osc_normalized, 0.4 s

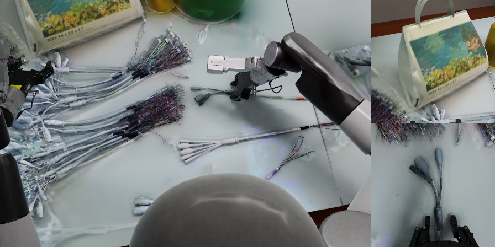R 454 -191 26, 9 33 -94, 96 -27 0, 35. L 570 334 170, 79 -19 -58, -26 -97 -4, 69. Camera 108 23 1088, 25 -5 -97, -19 -98 0

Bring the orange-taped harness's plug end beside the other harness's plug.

[-0.004, 0.000, -0.060, -0.010, 0.008, 0.008, 0.20, 0.000, 0.000, 0.000, 0.000, 0.000, 0.000, -1.00]
